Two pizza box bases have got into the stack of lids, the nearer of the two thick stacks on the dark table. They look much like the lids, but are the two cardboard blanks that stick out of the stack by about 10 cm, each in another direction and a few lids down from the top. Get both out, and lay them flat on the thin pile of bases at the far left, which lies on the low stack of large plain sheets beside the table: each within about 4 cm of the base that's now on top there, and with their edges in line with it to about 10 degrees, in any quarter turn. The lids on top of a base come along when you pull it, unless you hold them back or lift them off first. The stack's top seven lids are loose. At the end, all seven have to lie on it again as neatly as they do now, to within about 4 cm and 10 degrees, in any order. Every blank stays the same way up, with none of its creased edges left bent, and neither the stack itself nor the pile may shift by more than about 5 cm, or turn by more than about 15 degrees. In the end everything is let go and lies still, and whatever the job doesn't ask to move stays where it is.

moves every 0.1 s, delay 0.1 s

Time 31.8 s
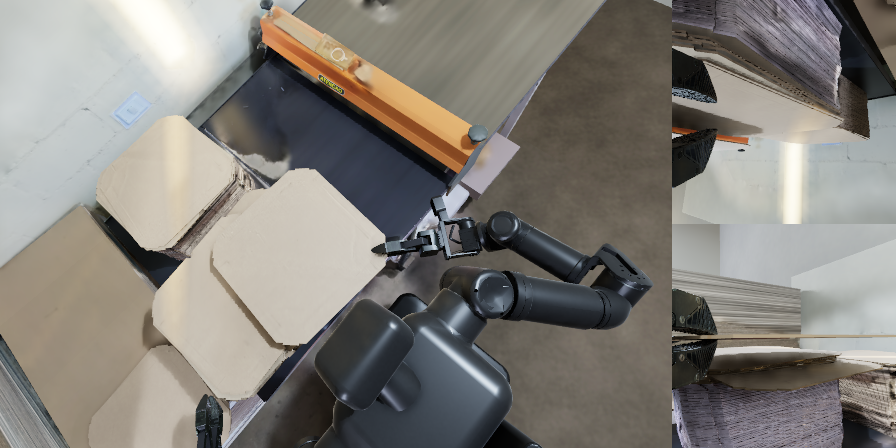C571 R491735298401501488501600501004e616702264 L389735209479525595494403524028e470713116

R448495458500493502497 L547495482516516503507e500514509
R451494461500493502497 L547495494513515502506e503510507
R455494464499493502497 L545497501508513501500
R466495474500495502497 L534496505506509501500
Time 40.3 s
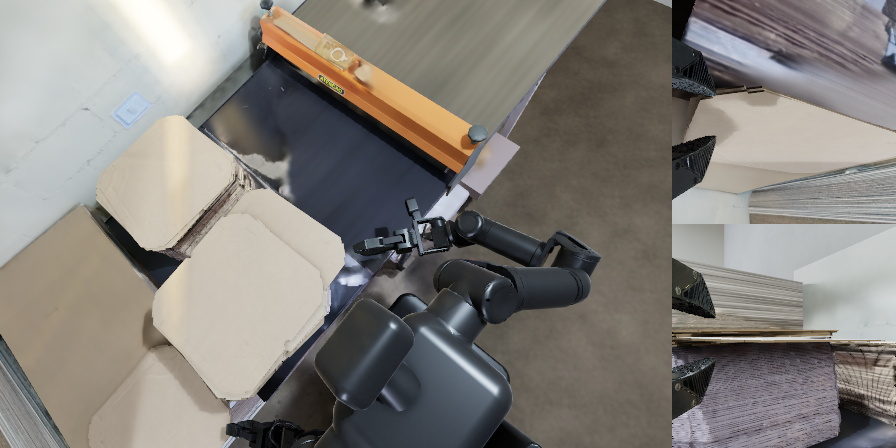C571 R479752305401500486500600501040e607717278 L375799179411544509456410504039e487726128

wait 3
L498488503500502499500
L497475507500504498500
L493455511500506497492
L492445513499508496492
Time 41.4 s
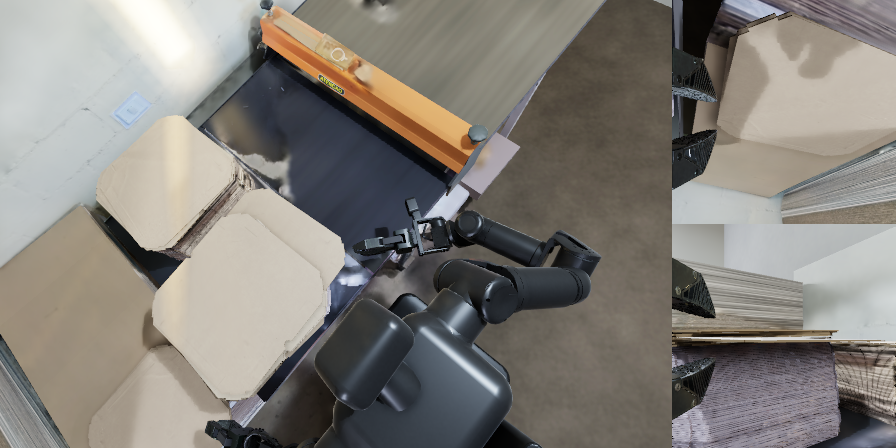C571 R479752305401500486500600501040e607717278 L372769188419554522448416513027e480711116

L488436526498512497488
L486437532498514496491
L483444541497515497490
L480450549497516498493e440506508
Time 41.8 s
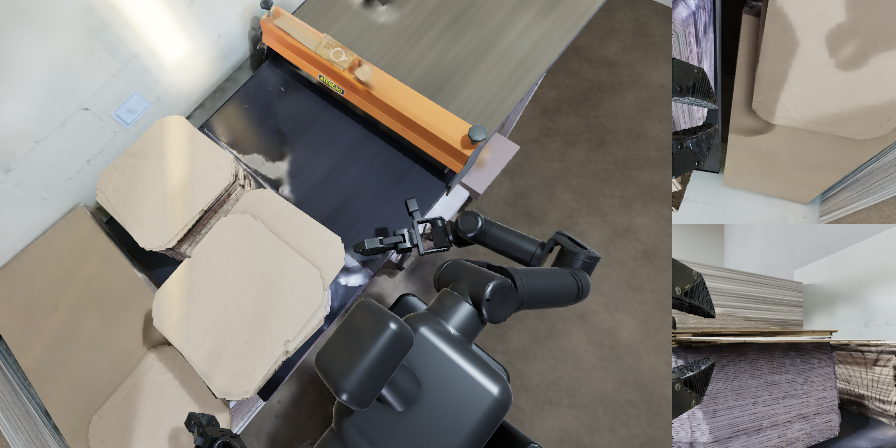C571 R479752305401500486500600501040e607717278 L369747199429562534443422525014e468704113

L480467559498517498494e430505515
L477478562498517498500
L481491565497518497500
L480494564496517498500
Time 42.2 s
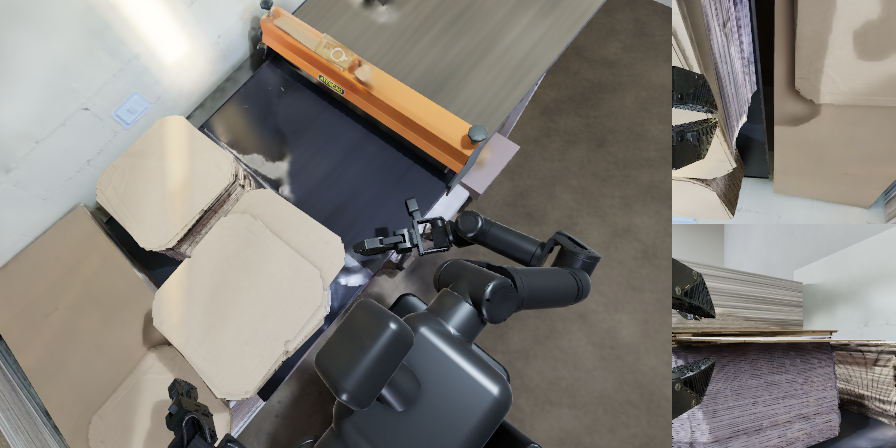C571 R479752305401500486500600501040e607717278 L363737222443568547447426542005e442702118

L485506548497512498495
L488515533497508500495
L495523514498504499500
L497521503e496503504
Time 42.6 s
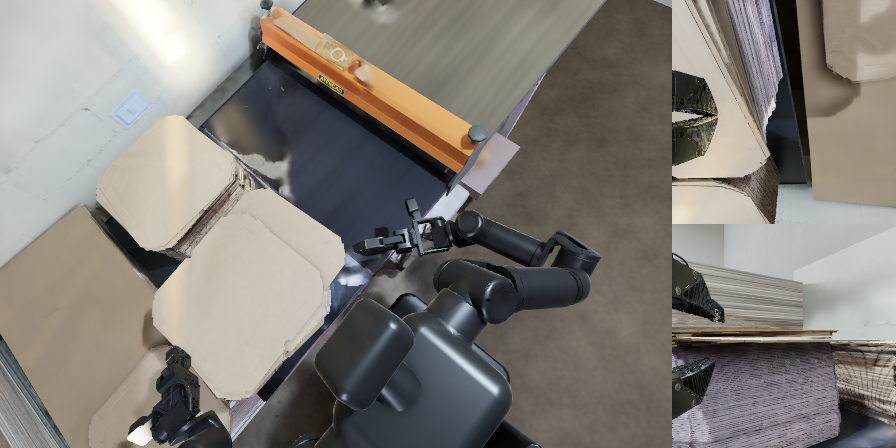C571 R479752305401500486500600501040e607717278 L358740240453570553453429552000e422692126

L499518499e502510501
L500512501
L499508501
L500509499
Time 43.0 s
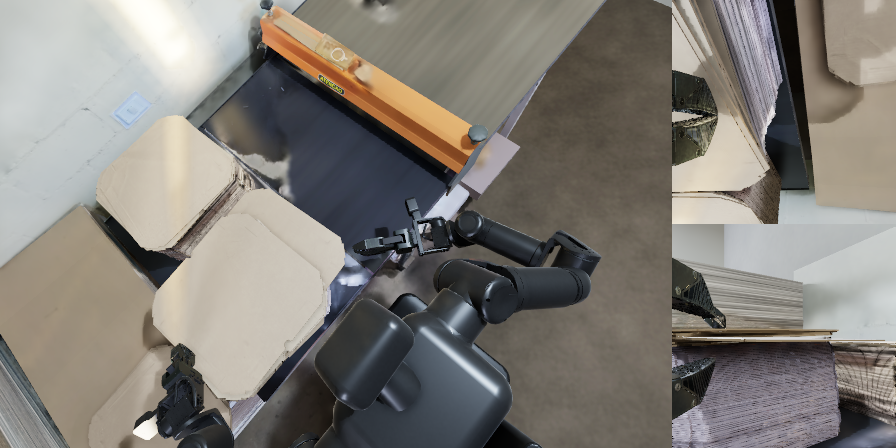C571 R479752305401500486500600501040e607717278 L358746240453571553453429553000e421693127

L500507498
L501506498
L501506498
L501506498e502505500
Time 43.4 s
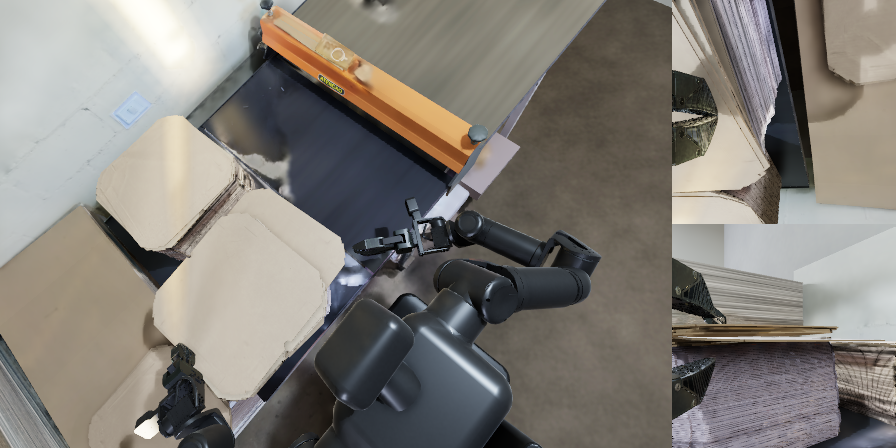C571 R479752305401500486500600501040e607717278 L357747241452570554454428552000e421693128

L501506498e502505500
L501506497
L502505497
L502505497
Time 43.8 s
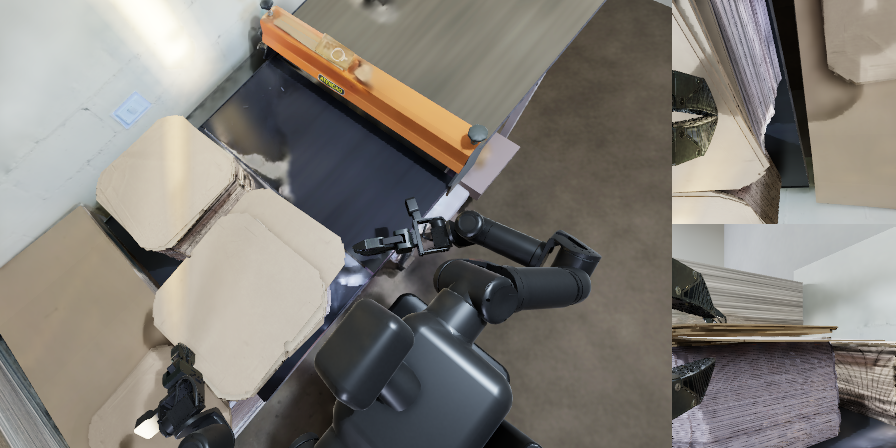C571 R479752305401500486500600501040e607717278 L357747241452570554454428552000e421694128

L502505498
L502505498
L502505498
L502505498
L502505498
R490500499 L502505498
R480501497 L502505498
R470499496500499500491 L502505498
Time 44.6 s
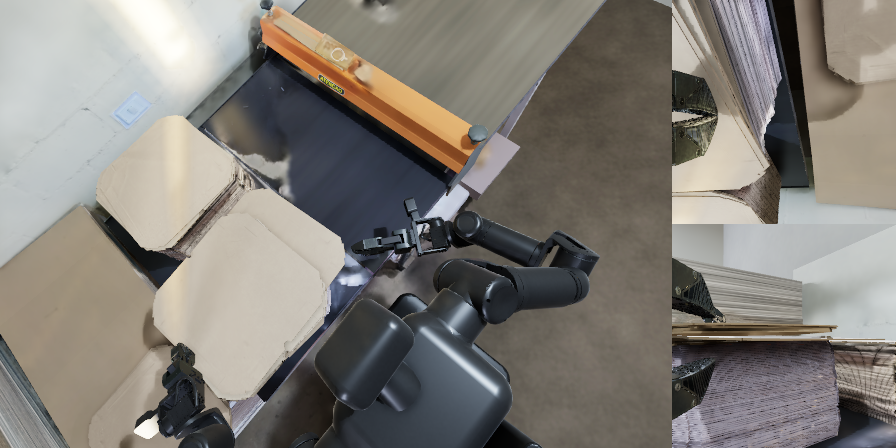C571 R476753305401500486500600501040e605718278 L357747241452570554454428552000e421694128

R465498495500498500491 L502505498
R469497496500499501490 L502505498e503508500
R475498497500499501494 L502505498e504509500
R487499499500500500468 L502505498
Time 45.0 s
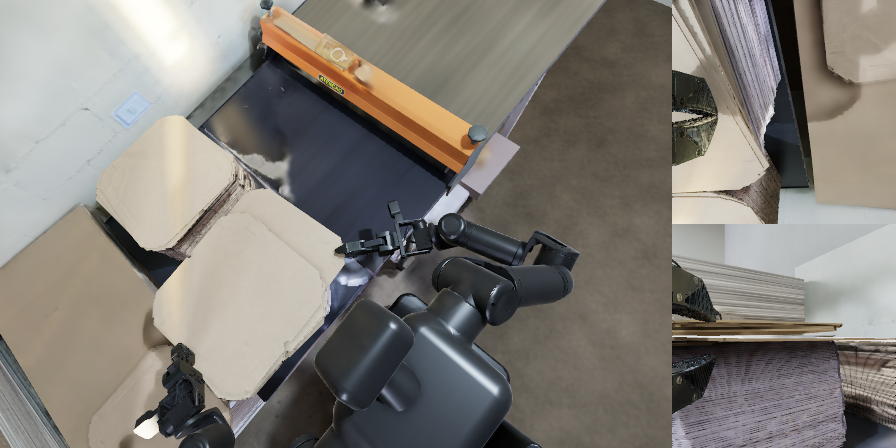C571 R465753304401500485500600500031e600724281 L357747241452570553454428552000e421695128

R495498501500500500470 L501505498
R499500500500500500479 L501505498
L502505498
L502505498
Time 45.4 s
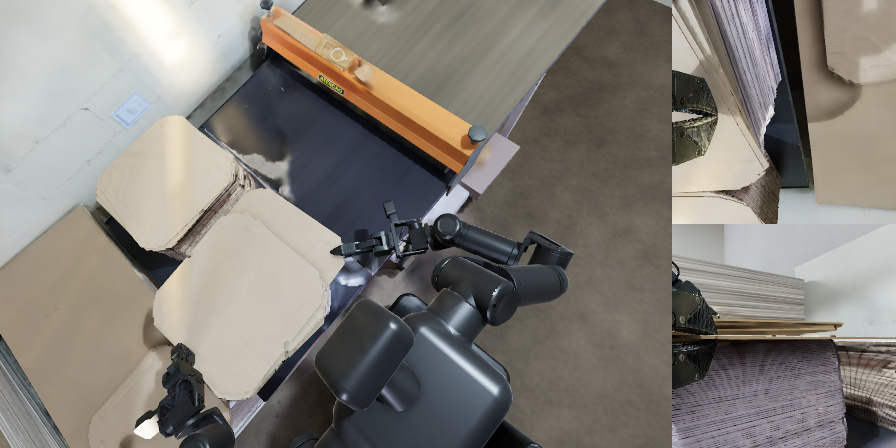C571 R462753304401500485500600500004e598726282 L357747241452570553454428552000e422696128

L502505498
L502505498
R504494502500500499497 L502505498
R508488505500500498497 L502505498
R521489512501501498497 L502505498
R531493517501503498497 L502505498
R543497523500505499497 L502505498
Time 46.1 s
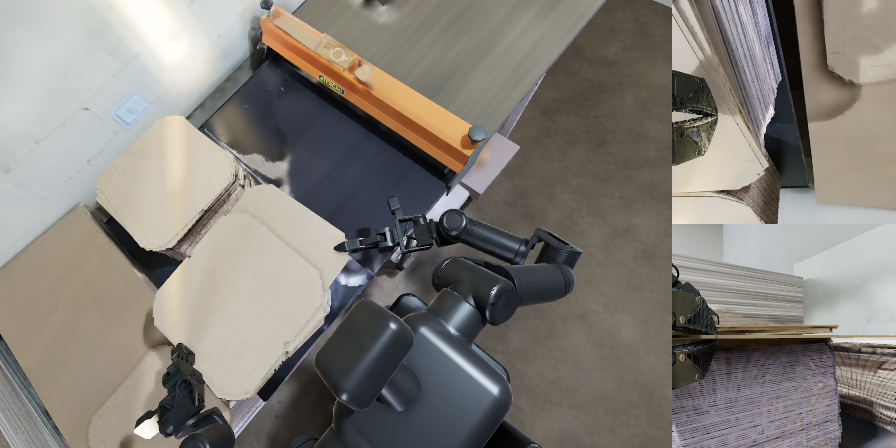C571 R467749307401503486503600501004e602722281 L357747241452570554454428552000e422696128

R550499525499505500497 L502505498
R554502528499506500497 L502505498
R554502529500506499497 L502505498e503507500
R555501528500507499497 L502505498e503508500
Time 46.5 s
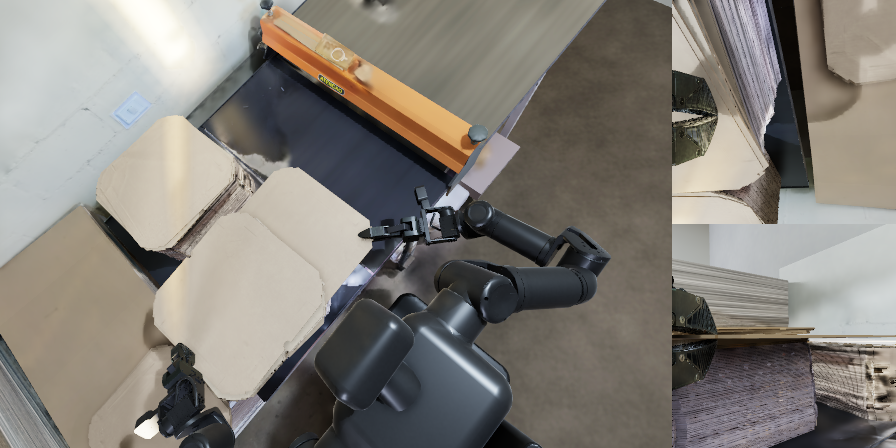C571 R486749316400503493502600501004e609712278 L357747241452570553454428552000e422696128

R555500528500508500497 L501505498
R556501527499509500497 L501505498
R556500527499509500497 L501505498
R556499526500509500497 L502505498
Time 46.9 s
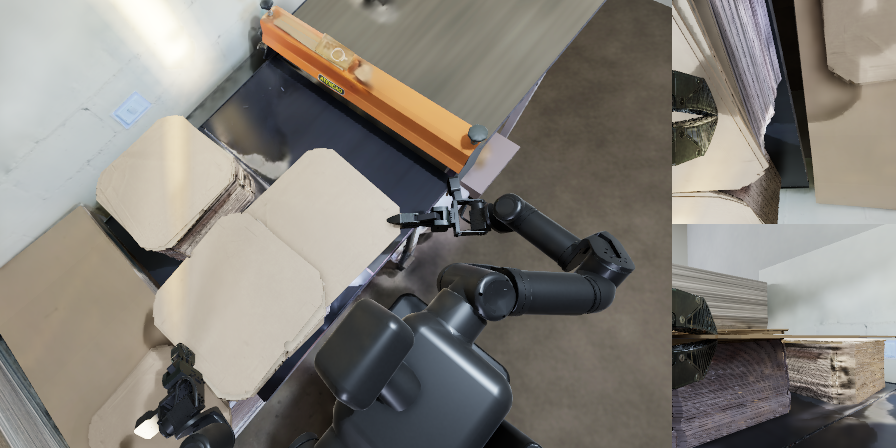C571 R508749327400502503502600500004e614705273 L357747241452570554454428552000e422698128

R555498525500510500497 L502505498
R549498522500509500497 L501504498
R542498519500508500497 L501504498
R530497514500506501497 L502505498
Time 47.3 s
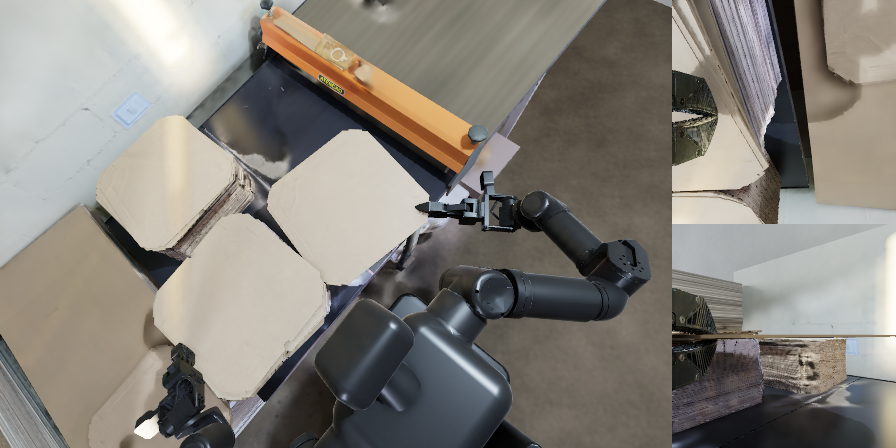C571 R528749336401502515502600500004e617700269 L357747241453570554454428552000e422698128

R523499510500505500497 L501504498
R512500504 L501504498
R505500502 L501504498
R501499500 L501504498
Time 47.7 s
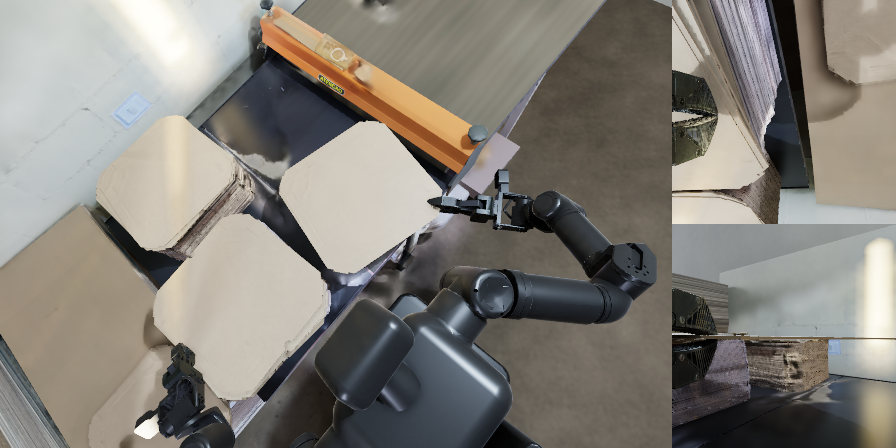C571 R535749339402502521502600500004e617698267 L357747241453570554454428552000e423698128

L501504498
L501504498
L501504498
L501504498
L501504498
L501504498
L501504498
L501504498
L501504498
L501504498
R498488499 L502493496
R497477498500499501497 L502482494
R490469490501498501497 L509471487504504503514
R482466483500498501497 L514462481508508507507
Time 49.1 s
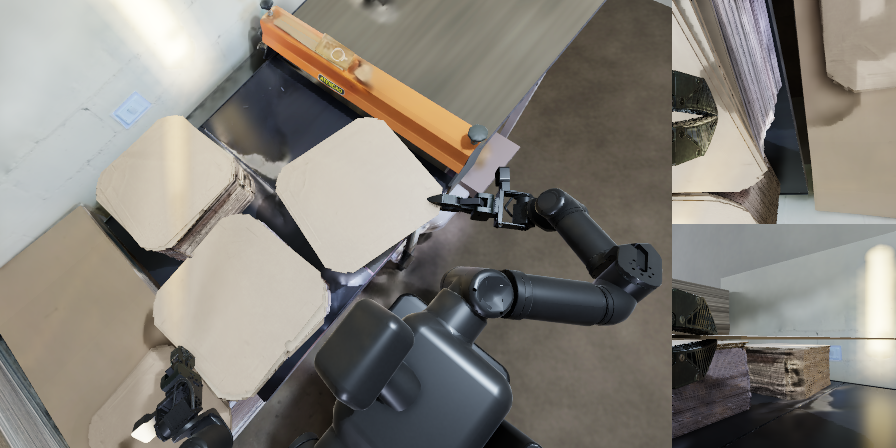C571 R535743339402501520501600500004e618696266 L358746239454572552451431553000e423698127

R469476471500496501497 L521478466511510509510
R461490463500494500497 L526487461514513512505
R455497459500494500497 L529499454515513509512
R454499458500494500497 L527500453515513509510
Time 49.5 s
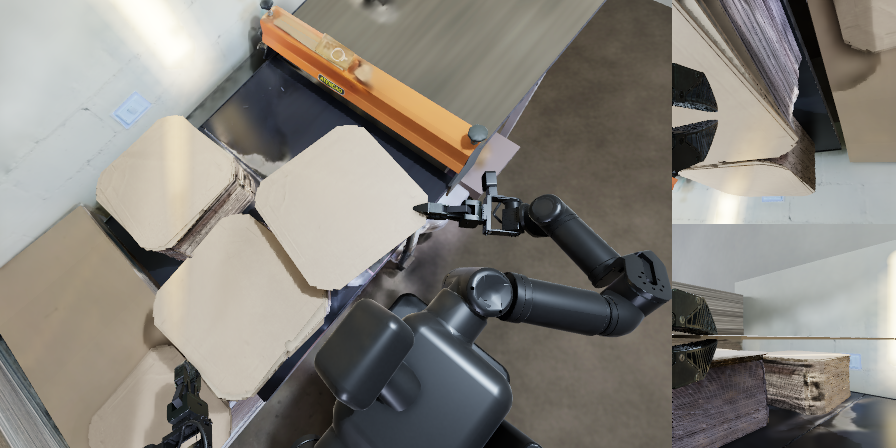C571 R521734327401500514500600501004e618694259 L370735229459553574473415546010e452711118

R454499458500494501497 L528501454515513508514
R453498458500494501497 L529502455515513506510
R453498459499495501497 L532502460515514505514
R453498459499494501497 L535502464515515505510
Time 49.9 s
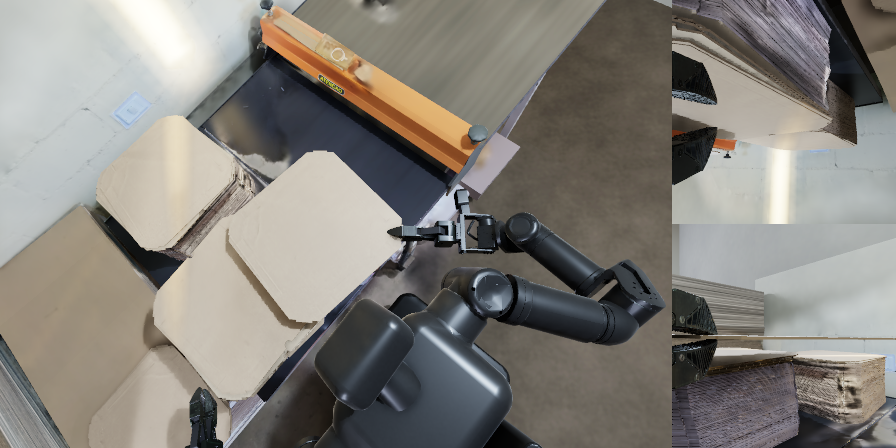C571 R503734310400501506501600501004e616698254 L384733213474529592491404528024e469712116

R453498458500494501497 L542501474515515503511
R452497458500494501497 L547500482514516502507e501515509
R452496459500494502497 L548500494511514502506e504512508
R452496459500494502497 L546501501508512501500
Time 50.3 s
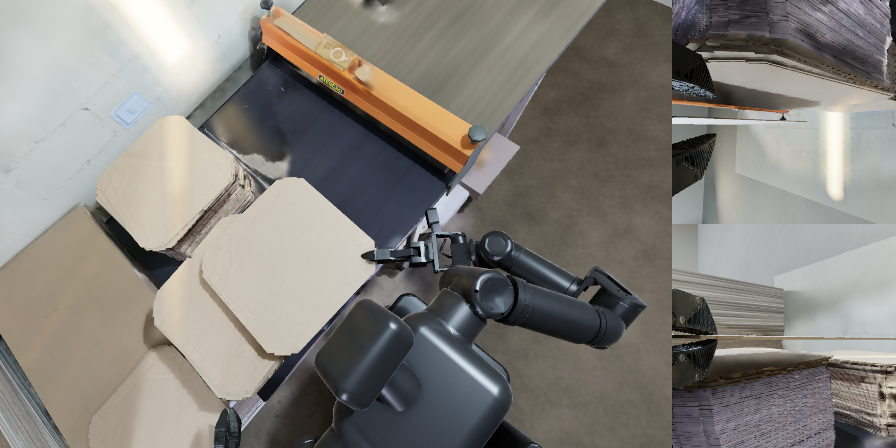C571 R484735294400501498501600500004e613706253 L404734203496508600498400508036e471716119

R455495462500494501497 L536501505506509501500
R458494464499495502497 L523499505504506501500e505499500
R469495475500496502497 L512500503501504501500e502491494
R478496482500497501497 L506504501
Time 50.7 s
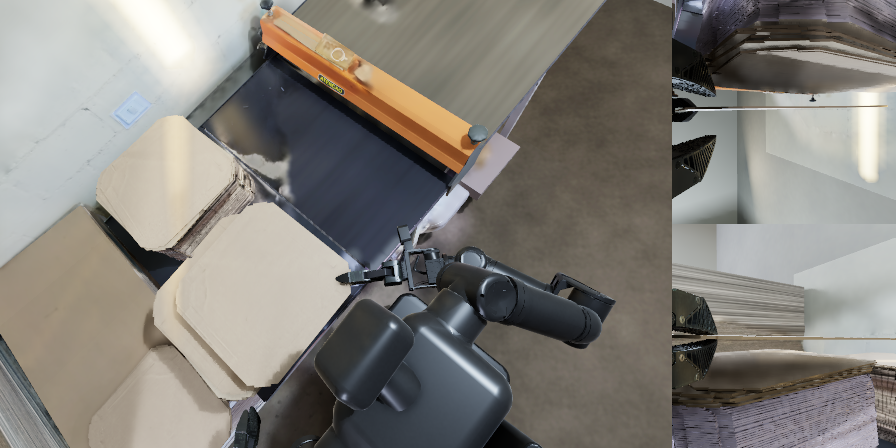C571 R468734280400501491501600500004e607716253 L416733204507499600499400499038e473719120

R489498492 L502504501
R495498497 L501502501e500497498
L501502501e500497498
L501503501
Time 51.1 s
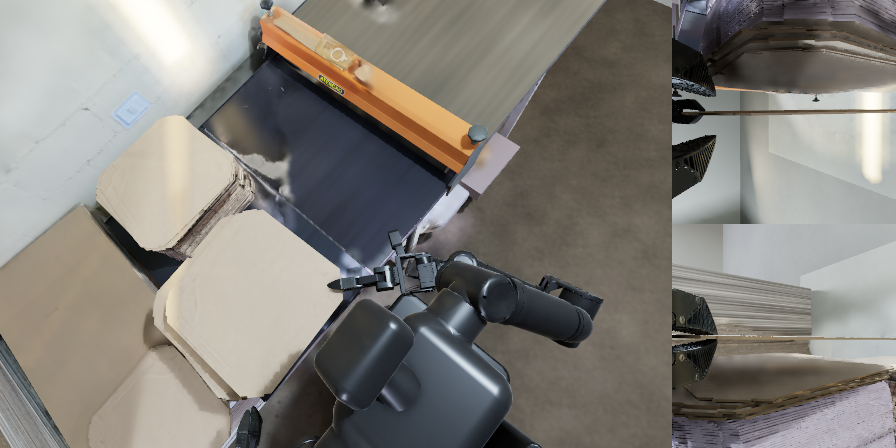C571 R463734277401500489500600501004e604720253 L417733204508500600499400500038e473717119

hold
hold
hold
hold
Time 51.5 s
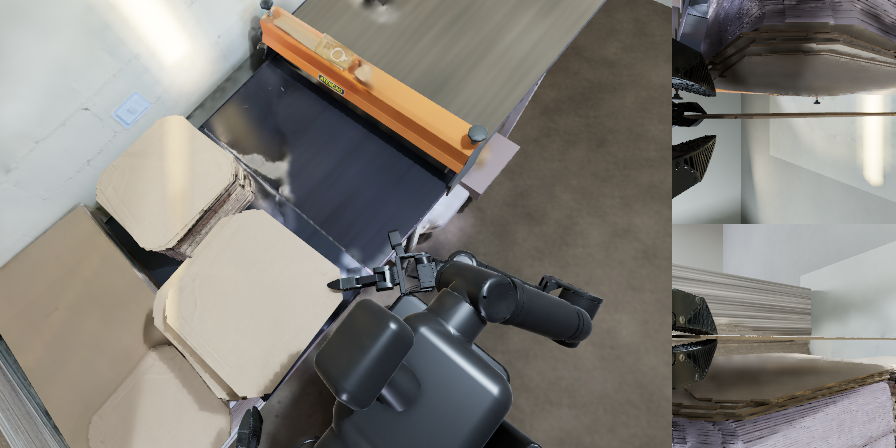C571 R463734277401500489500600501004e604720253 L417734204508501600500400501038e473717119

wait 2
L501500510
L502500521
L505500530500500499492e499485491
L506501533500500499492e498484490
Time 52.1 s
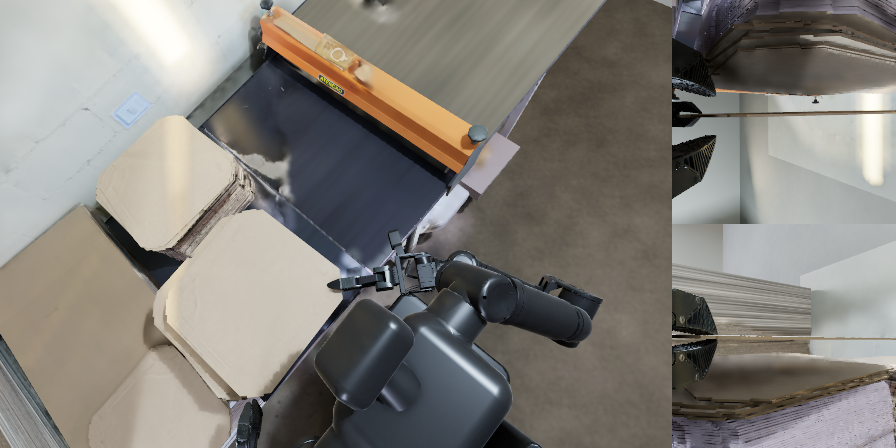C571 R463734277401500489500600501004e604720253 L416733210507500600500400500038e473716118

L509502528499501499491
L506502522500500499495
Re503497504 L503500512500500500469
Re503497504 L502499504500500500470
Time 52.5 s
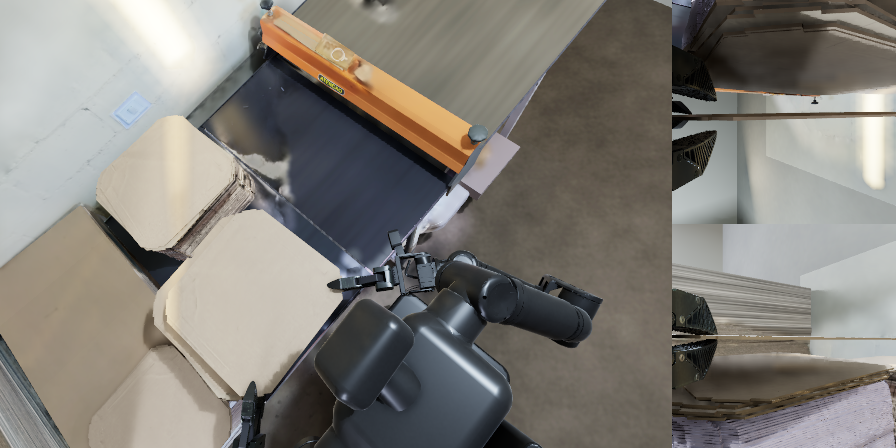C571 R463734277401500489500600501004e604720253 L418734220507501600500400501025e472713116

R501500498 L500499500500500500479
hold
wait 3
R500500499500500500519
R500500499500500500519
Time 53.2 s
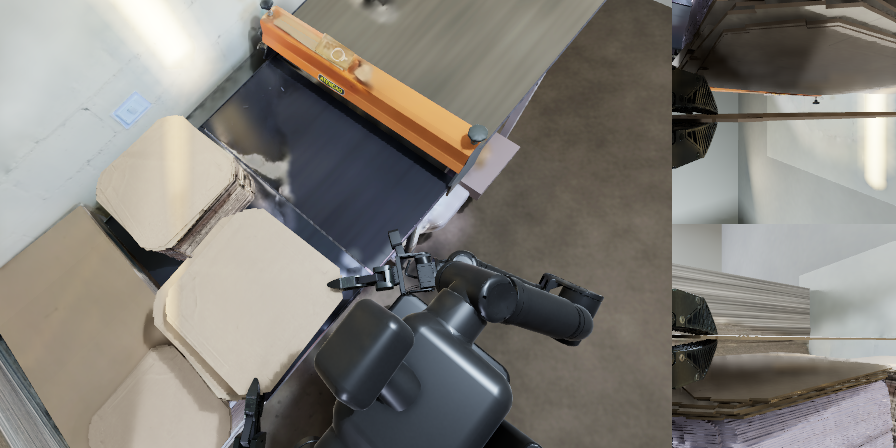C571 R463734277401500489500600501005e605720254 L419734220507501600500400501003e472713116

R500500500499500501516
R500500502500501500507
hold
hold
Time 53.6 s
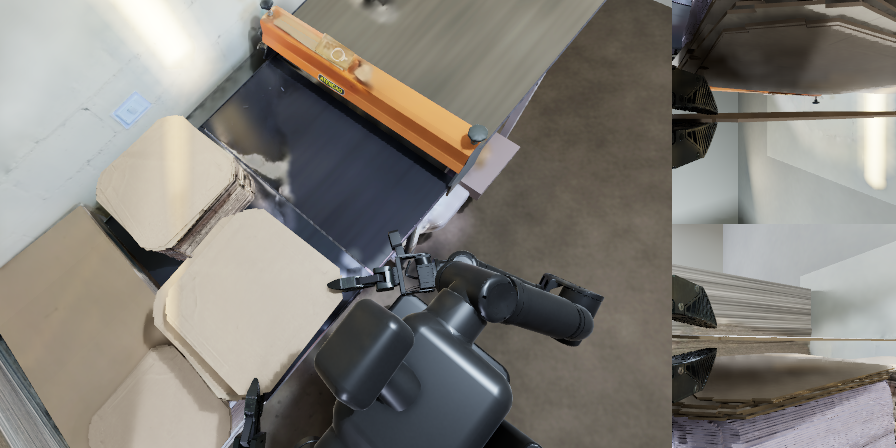C571 R463734276401500489500600500021e605719254 L419734220507501600500400501003e472713116

hold
hold
R513500502500500500512 L498500496500496500497
R526500503500500500512 L497500492500493500497
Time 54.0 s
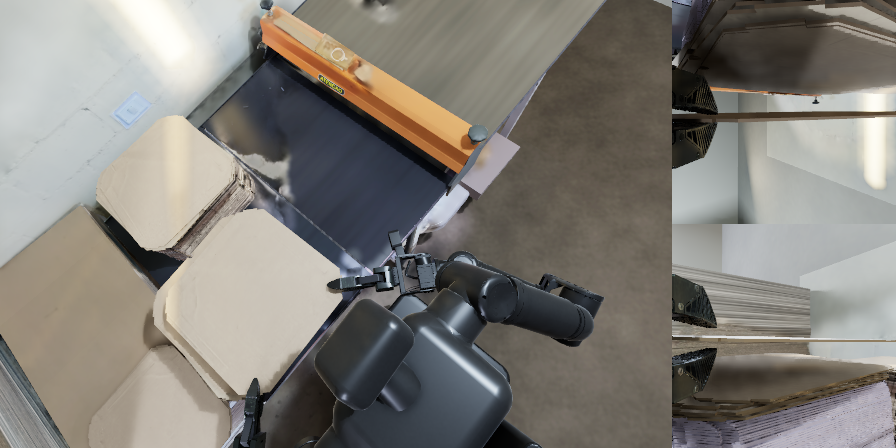C571 R463733277401500489500600501021e605719254 L419734220507501600500400501003e472713116

R539502504500500499527 L496500485500488500497
R546503505500500499522 L495499481500484500497
R540505504500500498524 L493499478500479500497e557488510
R531506503499500498515 L491499477500476500497e560484514
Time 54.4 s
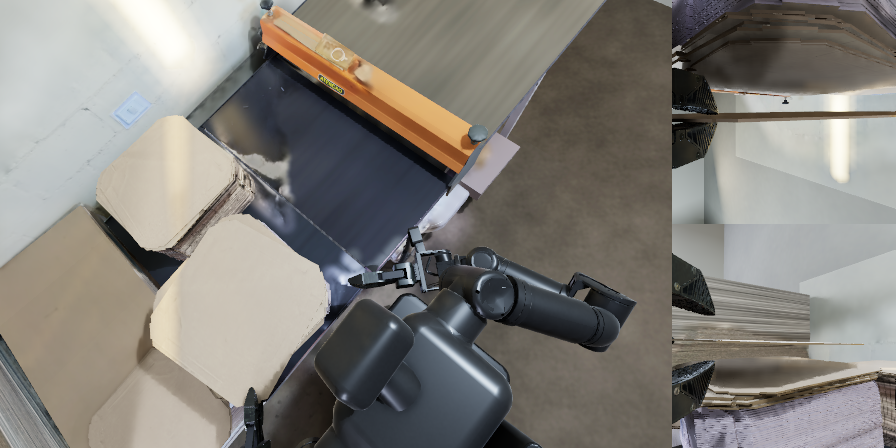C571 R478733279401498489498600501048e612706251 L416734214487500599500400500003e488712119

R516503501499500499509 L491500477500476499497
R506502500 L491500479500476499497
L489499484500476500497e547478521
L488498487501476500497e532454503
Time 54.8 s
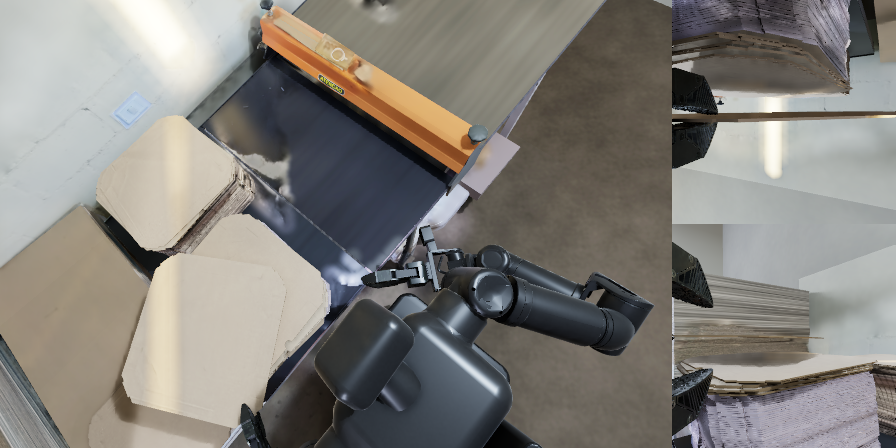C571 R484734279401500489500600500059e615700250 L410734205453501588500400501003e510706126

L490500493500477499497
L491504497500477498497
L486501499502477499497e507481500
L483501500502477498497e503498502
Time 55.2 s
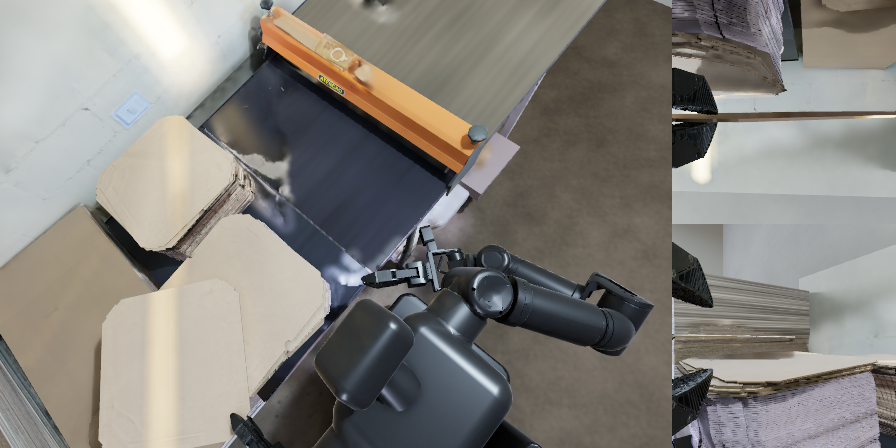C571 R484734279401500489500600500059e615700250 L403734200428500569501400502003e519693128

L475501497502477498497
L466500493503476500497
L453499486503477501497e484557514
L446499484503480501497e471563513
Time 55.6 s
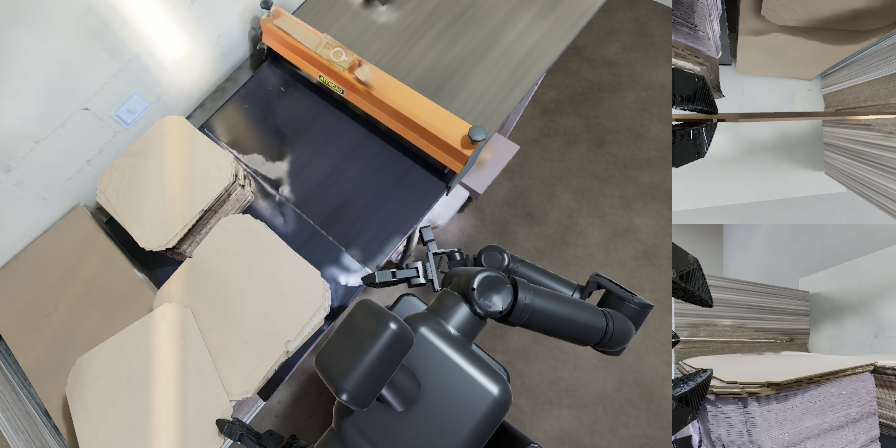C571 R484734279401500489500600500059e615700250 L390736195407502536498400502003e519702132

L445508482502485502497
L448517481502487501497
L458534482500490500497
L468542487500493501497e462528502
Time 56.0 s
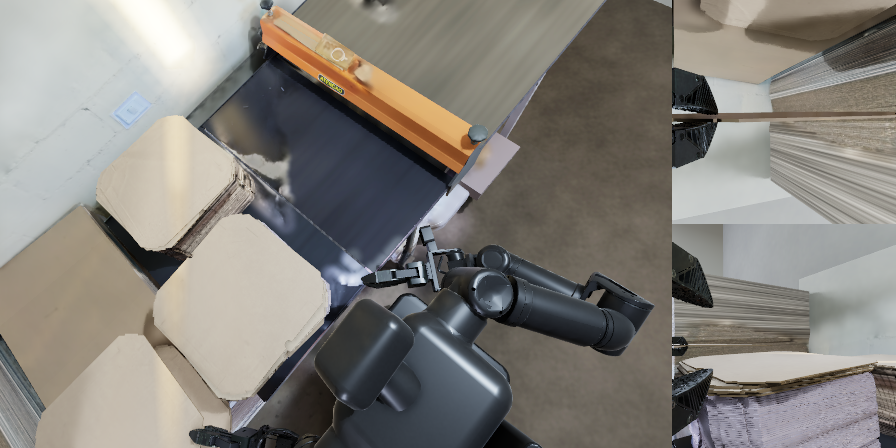C571 R484734279401500489500600500059e615700250 L370743187401503515497400500003e507723137

L479554490500496499497e465517495
L487557497
L493560498500500498497
L494560498
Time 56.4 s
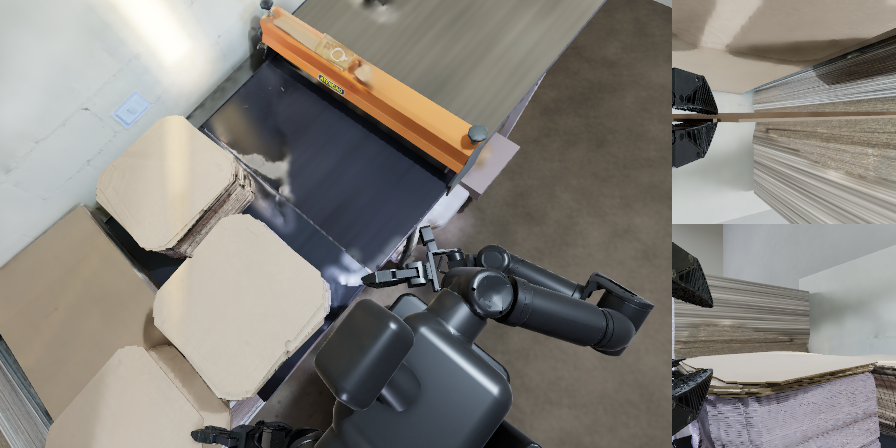C571 R484734279401500489500600500059e615700250 L362764182400503509497400500003e496731138

L495557499500500498497e474511502
L495556499e471510500
L496545502499502498497
L498539503
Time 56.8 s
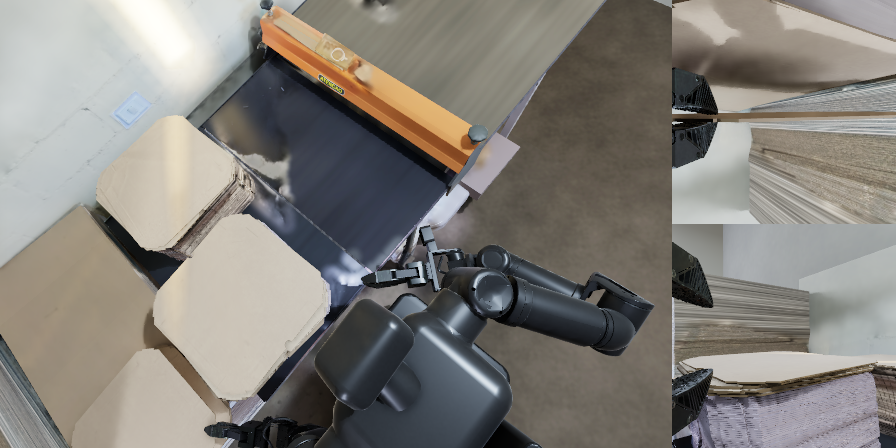C571 R484734279401500489500600500059e615700250 L361784180400505508495400500003e488736140

L498527503
L499522503
L498507504500500499514e488500496
L498496503500500499513e490495489
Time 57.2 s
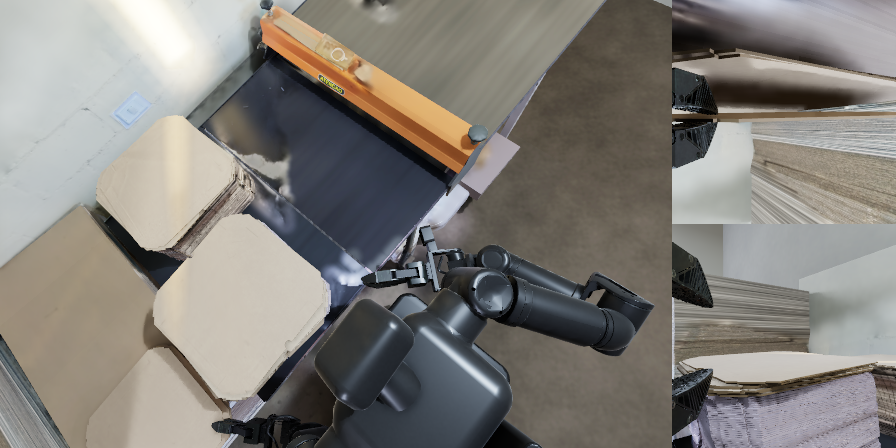C571 R484734279401500489500600500059e615700250 L360797180401506510494400501003e484739143

L498492506500502494517
L501499504499501488511
L500498503499501486515
L499498502499500485511
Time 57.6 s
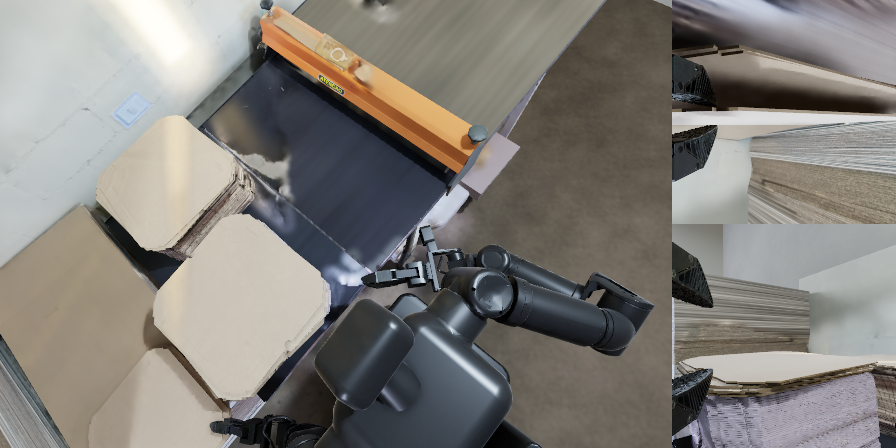C571 R484734279401500489500600500059e615700250 L360797180402517509483401501019e481736138

L505499501499500485513
L512500502499501486508
L522503500499501490506
L528504498500500494500
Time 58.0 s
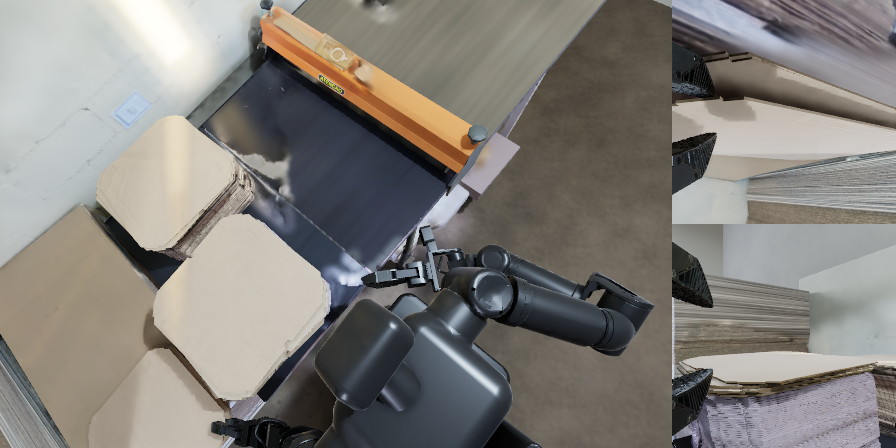C571 R484734279401500489500600500059e615700250 L363798180409539509461408504034e481731132

L535501498500500496508
L538495499500501498507
L532481499500501499517
L525471498500500498514
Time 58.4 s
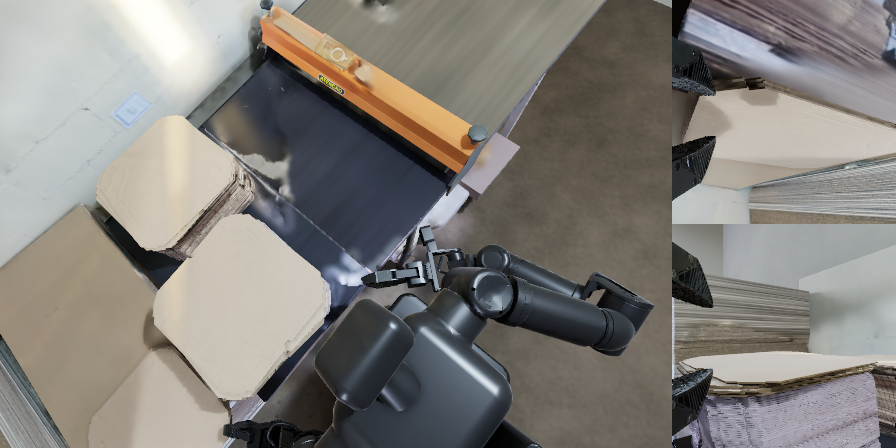C571 R484734279401500489500600500059e615700250 L375796179410543509457410504042e488725128

L516471500500500499516
L510478500500500500510
L505489500500500500506
L502496501
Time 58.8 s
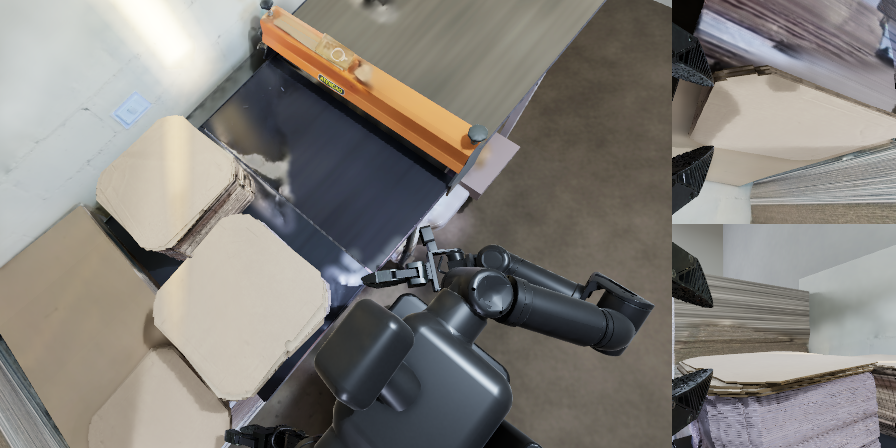C571 R484734279401500489500600500059e615700250 L381787179411544509456410504058e493719125

hold
hold
hold
hold
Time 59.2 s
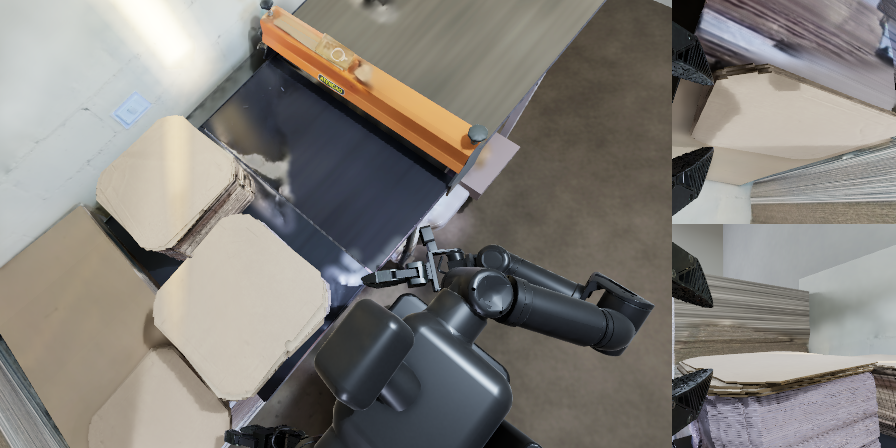C571 R484734279401500489500600500059e615700250 L381786179411544509456410504059e493719125

hold
hold
hold
hold
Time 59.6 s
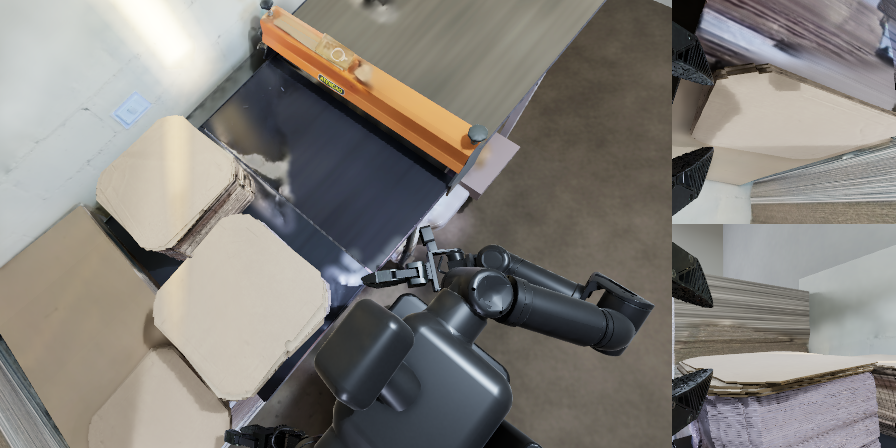C571 R484734279401500489500600500059e615700250 L381786179411544509456410504059e493719125

hold
hold
hold
hold
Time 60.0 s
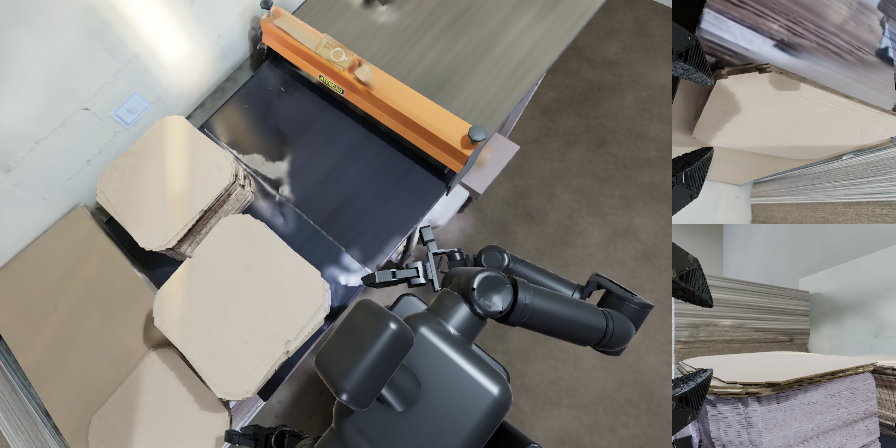C571 R484734279401500489500600500059e615700250 L381786179411544509456410504059e493719125

done
